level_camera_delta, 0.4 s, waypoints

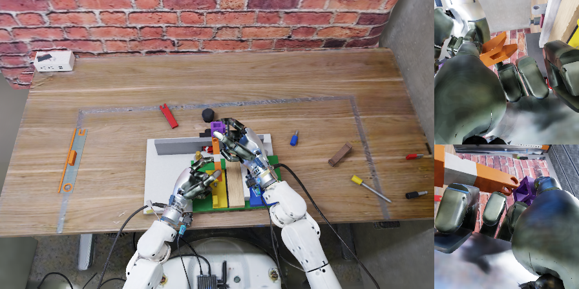R -1 828 505, -72 -63 28, 3 -44 -90, 30, tips 41 -141 240, 42 -183 241, 32 -140 150, 53 -143 142, 67 -149 120. L 2 949 445, 85 -44 28, -5 47 88, 27, tips -6 148 237, -7 189 237, 4 149 142, 22 154 132, 41 162 118. Camera 1123, 0 88 48, 100 0 0

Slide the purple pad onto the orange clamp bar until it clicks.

R495504498500498498470t500501500 L502501499500501500473t500499500i500500500r500500500
